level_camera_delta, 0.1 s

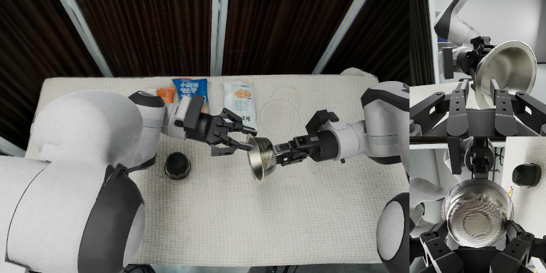R 175 684 248, -98 0 -21, 0 100 0, 83. L 119 688 296, 97 0 -26, -26 -1 -97, 32. Camera 883, 1 92 40, 100 -1 0

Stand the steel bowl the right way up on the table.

R500500500500500500489 L511499500500499499501
